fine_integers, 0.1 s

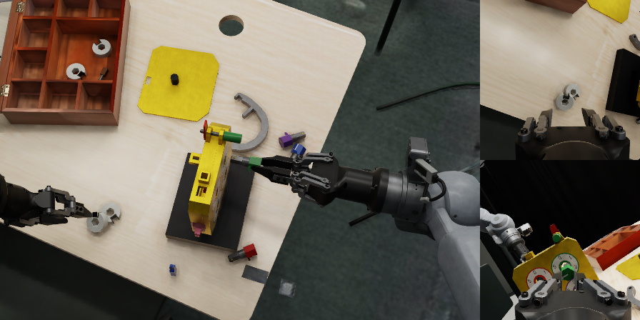R 451 150 135, -19 98 0, 85 17 -50, 19. L 280 391 68, 28 -34 -90, 42 -80 43, 48. Camera 108 33 1015, 35 15 -92, 40 -92 0
45054,15048,13479,-13086,-9323,-6719,1857,27969,39085,6847,26308,6750,2665,4760

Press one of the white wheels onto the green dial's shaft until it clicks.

45060,15044,13475,-13101,-9328,-6725,0,27931,39173,6606,26297,6730,2617,4838
